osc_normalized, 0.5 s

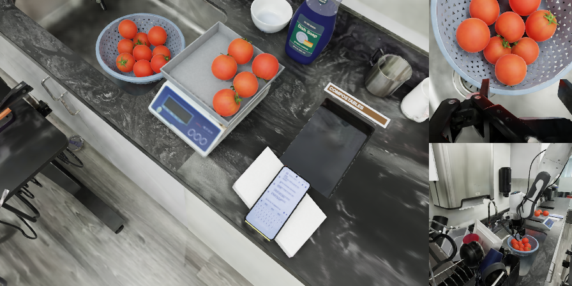R 544 -85 35, -1 -15 -99, -96 27 -3, 78. Camera 135 -717 672, 35 22 -91, 63 -78 6

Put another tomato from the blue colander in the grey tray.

[0.004, 0.030, -0.038, -0.008, 0.006, 0.009, -0.77]
